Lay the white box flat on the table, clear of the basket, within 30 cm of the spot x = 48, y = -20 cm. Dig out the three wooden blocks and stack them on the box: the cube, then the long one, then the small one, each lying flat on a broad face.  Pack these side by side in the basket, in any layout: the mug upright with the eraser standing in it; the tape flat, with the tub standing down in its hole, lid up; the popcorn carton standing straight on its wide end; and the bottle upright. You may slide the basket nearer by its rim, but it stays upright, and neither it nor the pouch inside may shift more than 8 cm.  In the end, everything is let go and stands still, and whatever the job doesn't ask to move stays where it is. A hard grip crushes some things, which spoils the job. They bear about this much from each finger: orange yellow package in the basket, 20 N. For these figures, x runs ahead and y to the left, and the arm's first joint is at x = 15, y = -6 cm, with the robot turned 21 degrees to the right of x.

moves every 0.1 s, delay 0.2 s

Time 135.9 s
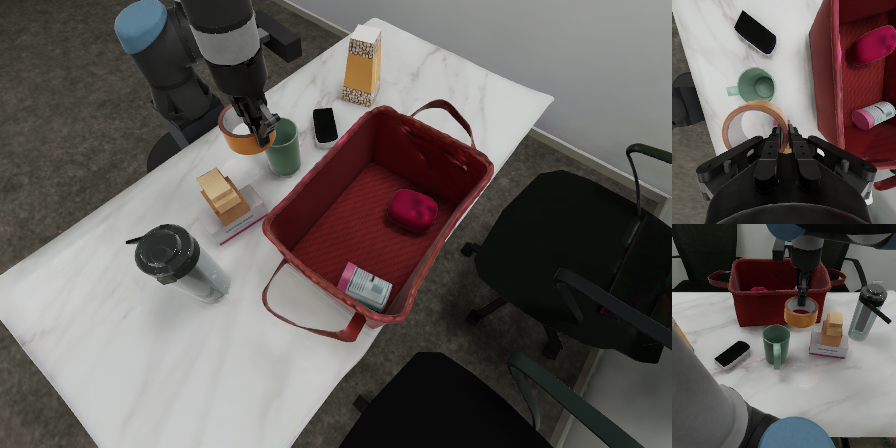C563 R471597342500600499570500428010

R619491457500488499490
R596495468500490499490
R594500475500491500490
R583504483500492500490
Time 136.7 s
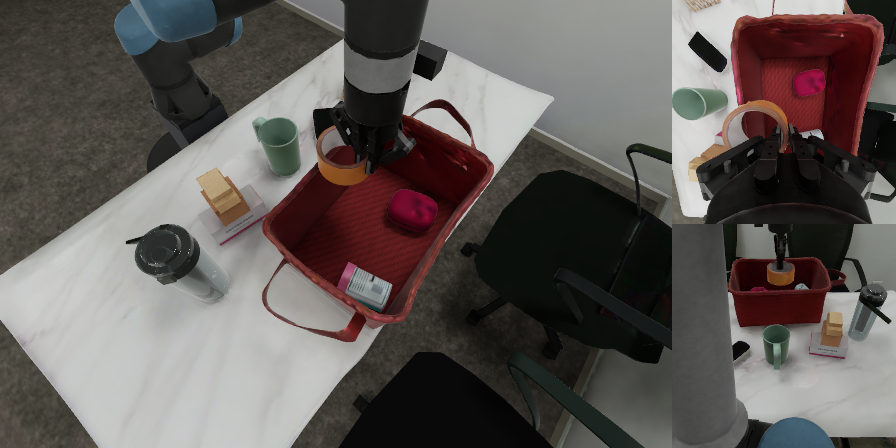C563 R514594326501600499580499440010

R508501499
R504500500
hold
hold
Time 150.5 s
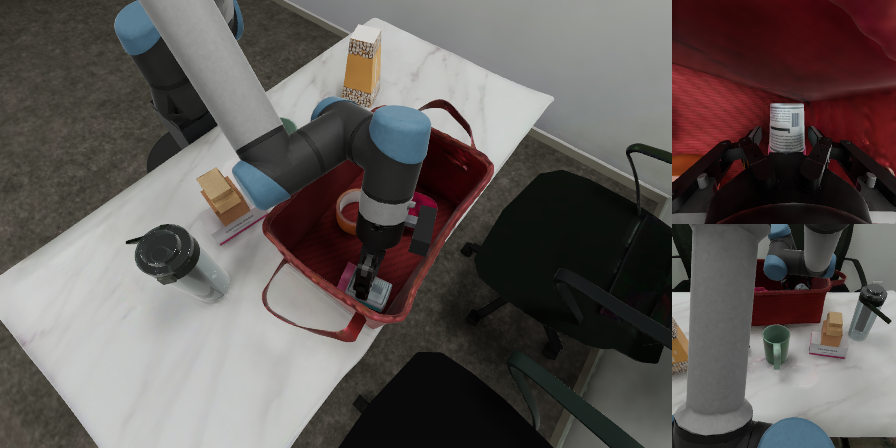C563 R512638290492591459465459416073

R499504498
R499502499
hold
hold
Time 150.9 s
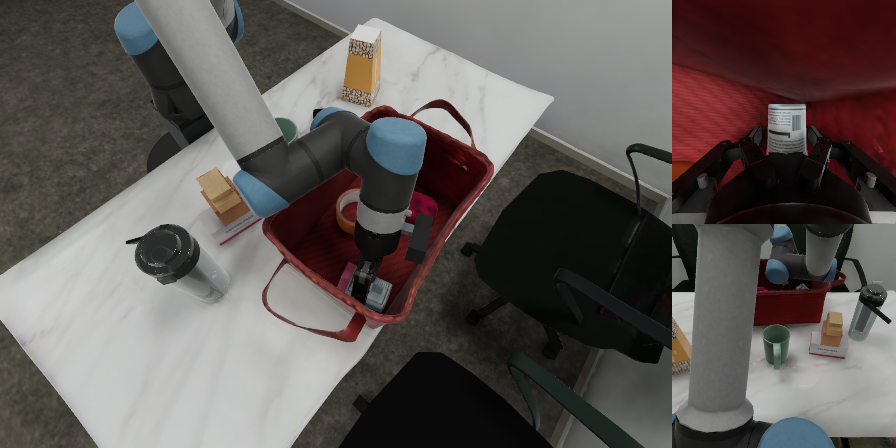C563 R511639290492591459465459416073

hold
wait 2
R500500500500499500460
R500500500500499500460
R500500500500499500460
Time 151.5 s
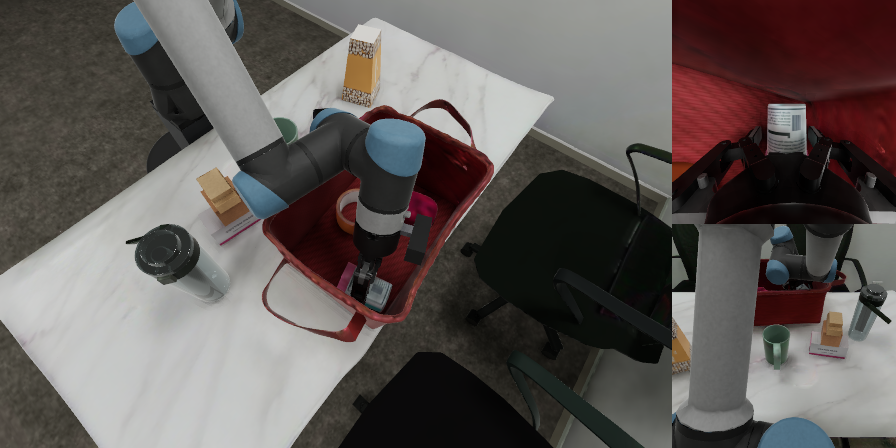C563 R511639290492591459465459416073

hold
R500499500500500500460
R500499500500500500460
R500499500500500500460
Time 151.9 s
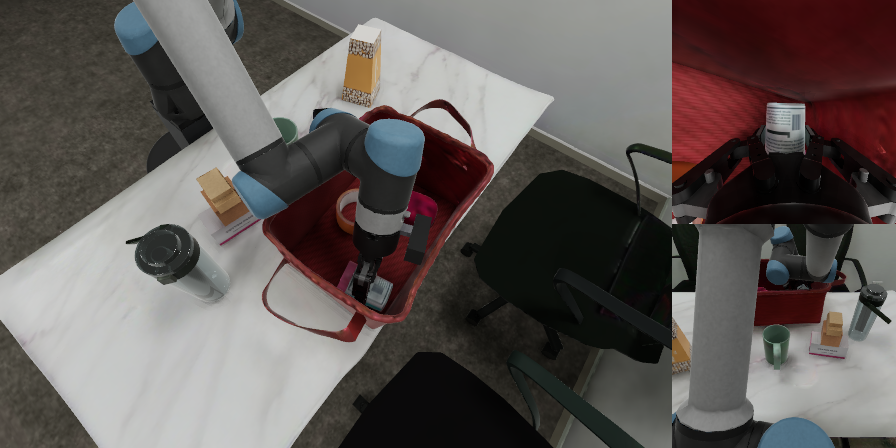C563 R511639289492591459465459416056

R500499500500500500460
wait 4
R500497500
R500494500
R500493501501508498490
R500492502501515496490
R499492503501522494490
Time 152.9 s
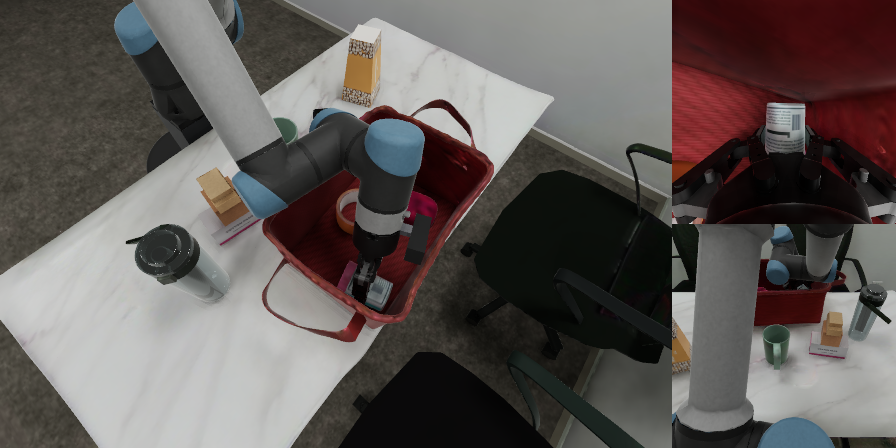C563 R511639290492591459465459416056

R499491503501527493490
R500491504501529492490
R500491504501531492490
R500492504501531492490
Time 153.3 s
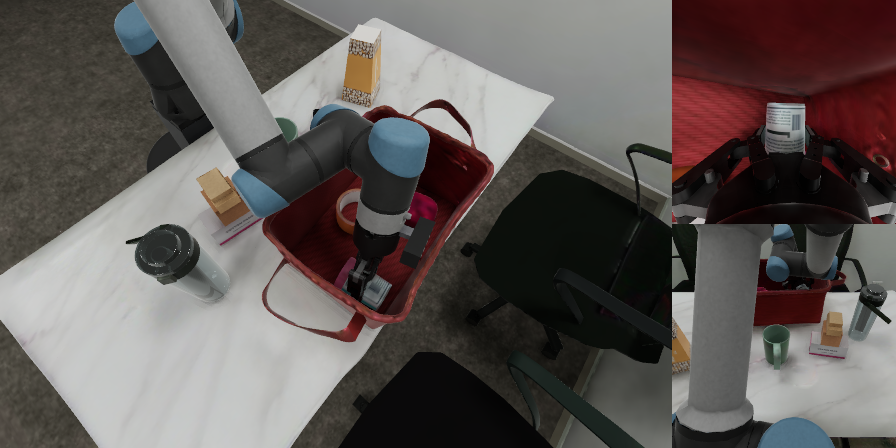C563 R510639291489592463448463423056

R500492504501531492490
R501493504501531491490
R501493504501531491490
R501493504501531491490
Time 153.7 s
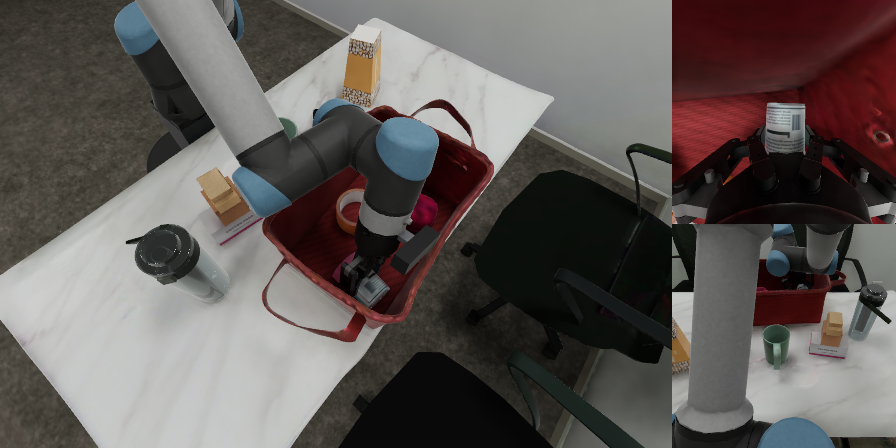C563 R510638292485594468426468441056

R500493503501531491490
R500494503501532491490
R500494503501532491490
R500495503501532492490
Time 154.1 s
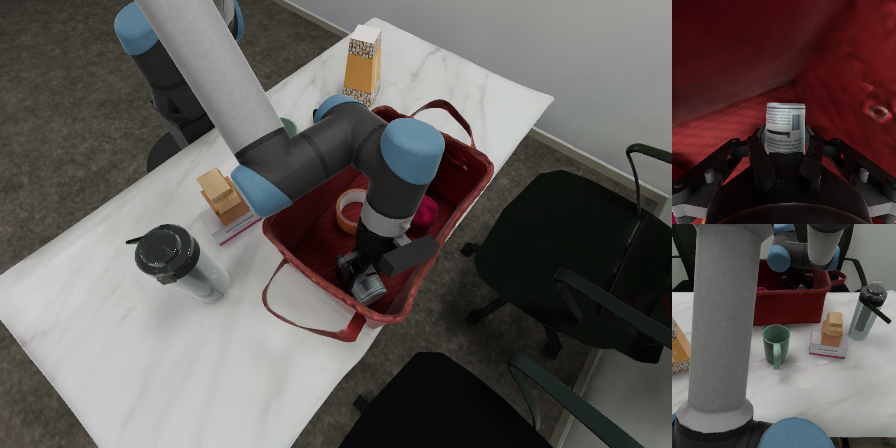C563 R510638294484595473413474459056

R500495503501531492490
R500496503501531492490
R500496503501531491490
R500497503501531491490
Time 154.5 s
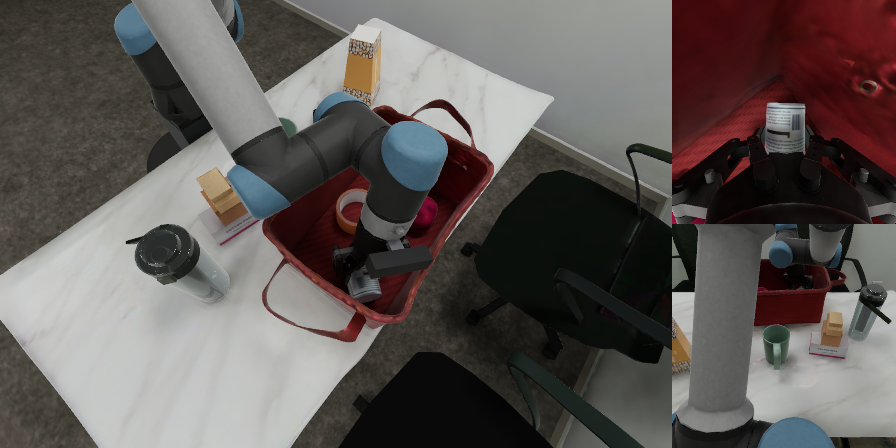C563 R509638295484597479403481486056

R500497503501532491490
R500498503501531492490
R500498502501529492490
R500498502500524493490
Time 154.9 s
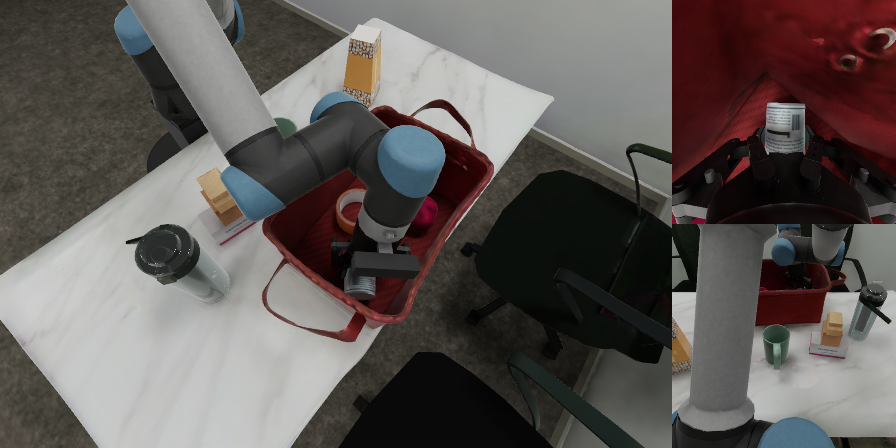C563 R509638297486598484401487508056

R500497501500522494490
R500498501500520494490
R500498501500519495490
R500499501500516496490
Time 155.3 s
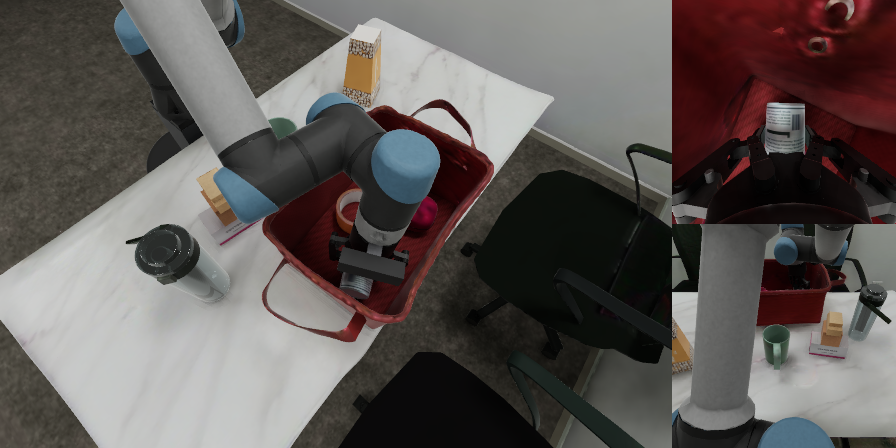C563 R509638297488599488405492530056

R500499502501516496490
R500499502501516495490
R500500502501517495490
R500499502500515496490
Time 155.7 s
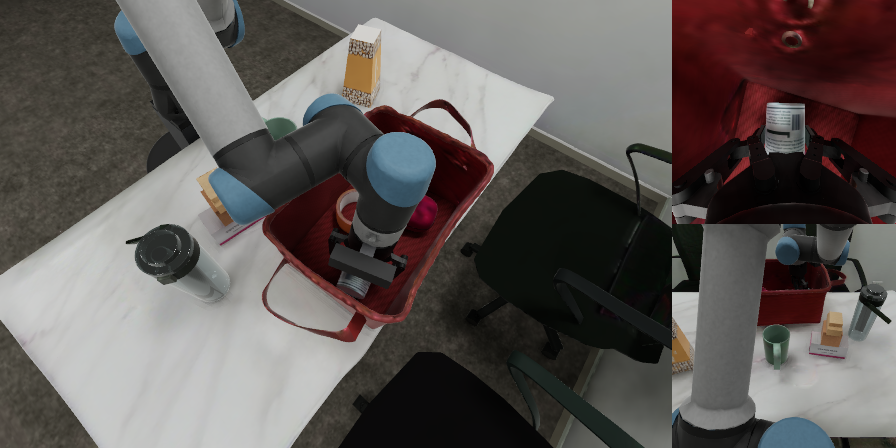C563 R509639298490599490409495541056

R500499502500515496490
R500499502500515496490
R500500502500516495490
R500500501500515495490
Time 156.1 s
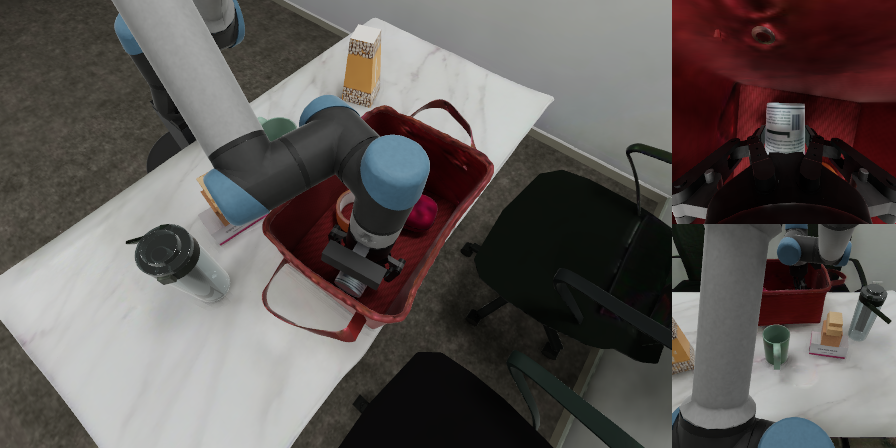C563 R509639299492599492415497552056

R500499500500511496490
R500498499500508498490
R500498499500504499490
R500498499
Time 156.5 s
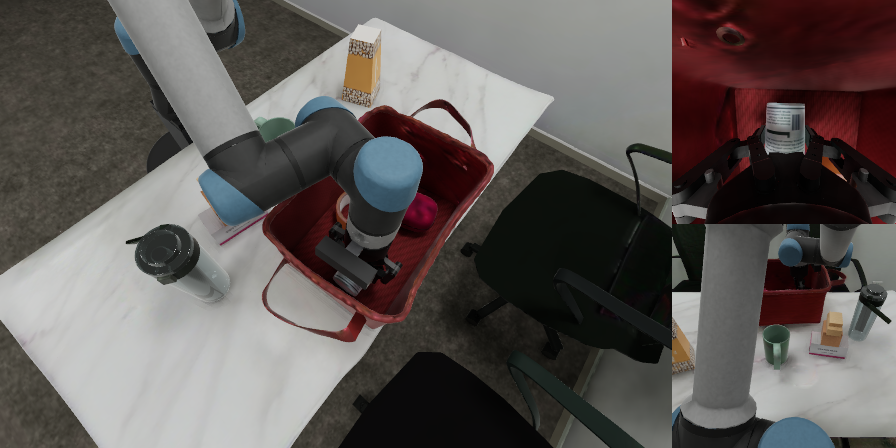C563 R509639299494600493421500561056

R500498499
R500498499
R500498499
R500498499
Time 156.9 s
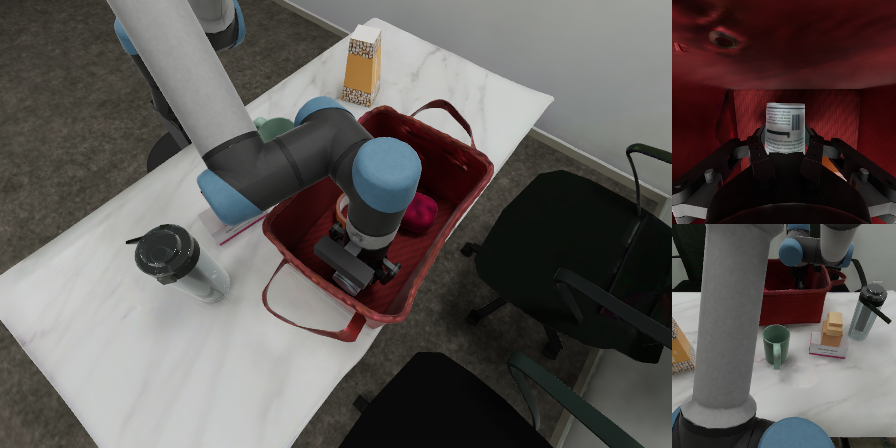C563 R509639299494600493422500562056

R501498499499501499518
R501498499499501499518
R501498499499501499518
R500498499500500500518
R500499500500500500516
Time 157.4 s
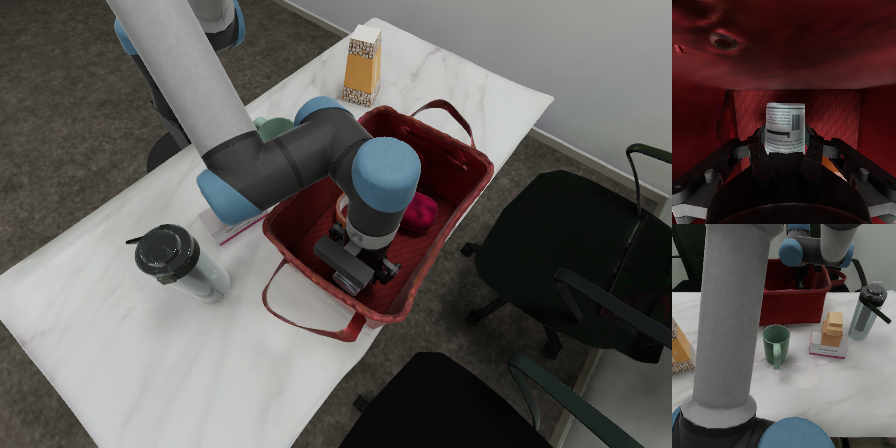C563 R509639299495600493422501563066

hold
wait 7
R500500499494500504500
R500500499489500508500
R500500499484500512500
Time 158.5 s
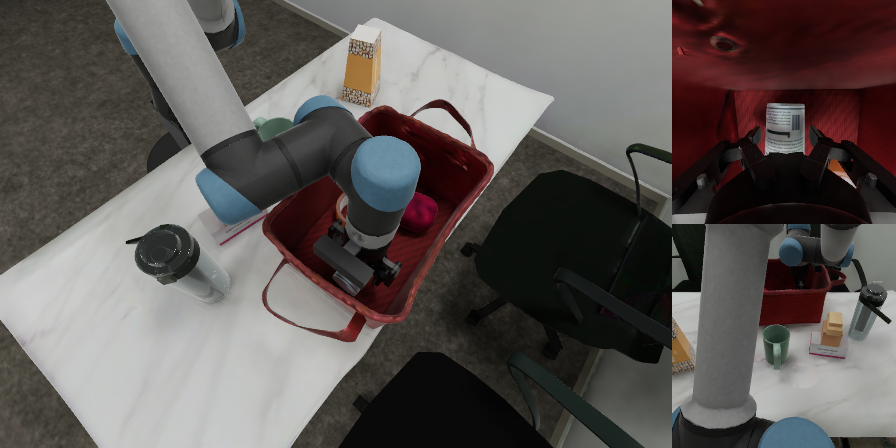C563 R508639299495600493422500563074

R500501500481500515500
R500502501479500516500
R500503502478500517500
R500503502478500517500
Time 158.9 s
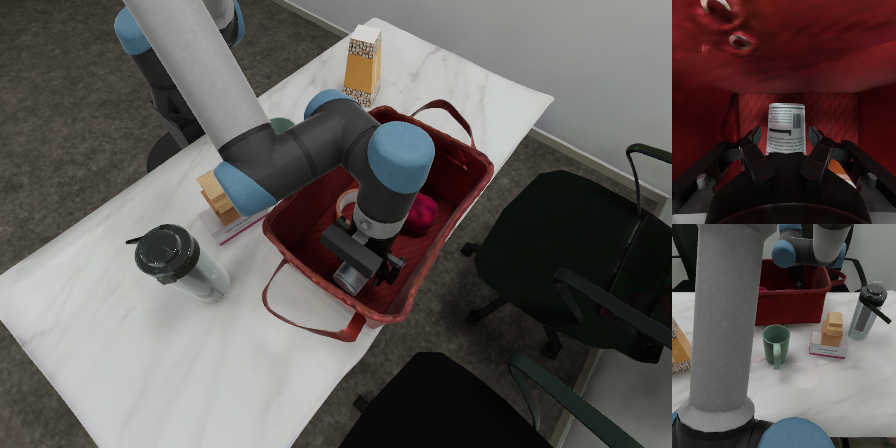C563 R509638298483596477422501563074

R500504503478500517500
R500504503478501518500
R500504503478501518500
R499504503483501514500
